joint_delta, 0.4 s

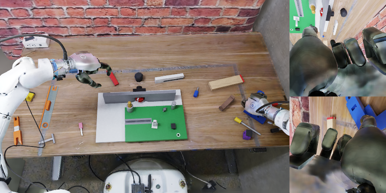R joints -75 -60 22 -92 -109 40 -25, 506 -544 82, 36 -34 -87, -68 -73 0, 51, tips 39 -131 243, 40 -193 243, 32 -140 150, 53 -143 142, 67 -149 120. L joints 20 66 27 -99 2 -32 -43, 534 167 310, -8 -38 -92, 80 -57 17, 45, tips -9 140 240, -10 197 238, 4 149 142, 22 154 132, 41 162 118. Camera 0 22 1123, 48 -2 -88, -5 -100 0

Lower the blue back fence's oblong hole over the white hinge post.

R522487455536497470483503t500499500 L500500500500500500500499i500500500
